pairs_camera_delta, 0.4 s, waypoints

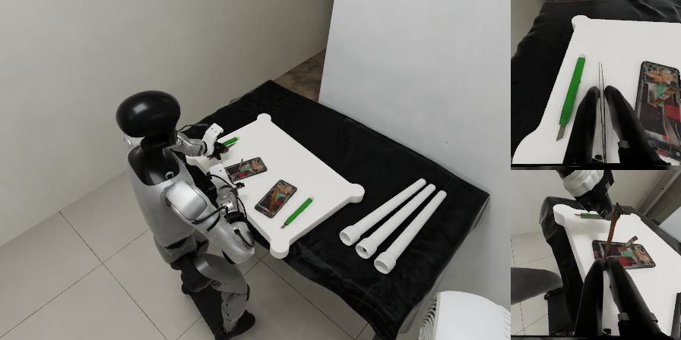R -100 29 1252, -8 -39 92, 93 -37 -8, 0. L -115 -81 1352, 58 -3 81, 70 52 -49, 6. Camera 1015, 0 -68 -73

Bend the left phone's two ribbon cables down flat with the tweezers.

R: position x=+2 y=+2 z=+12 rotation rx=+0.0 ry=+0.3 rz=+0.4 | L: position x=-5 y=+3 z=-6 rotation rx=-0.1 ry=+7.4 rz=+12.0 grip=-6
